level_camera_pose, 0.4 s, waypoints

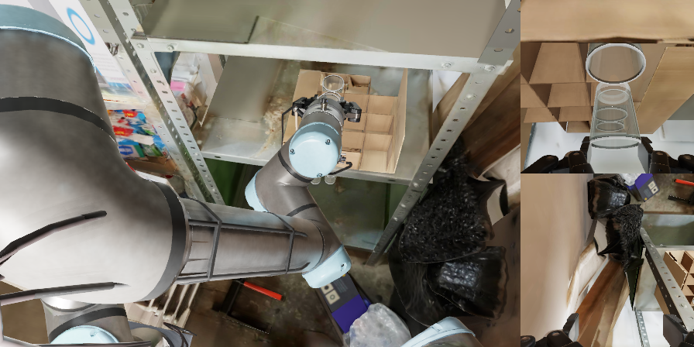R 422 326 224, 10 87 49, -98 0 20, 87. L 89 616 523, 18 57 80, -98 0 22, 53. Camera 751, -9 87 49, 99 11 0
R606581306510587549402500520087 L522654381518557580402500522053

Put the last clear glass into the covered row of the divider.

R606581306510587549402500520088 L522659381518557580402500522013
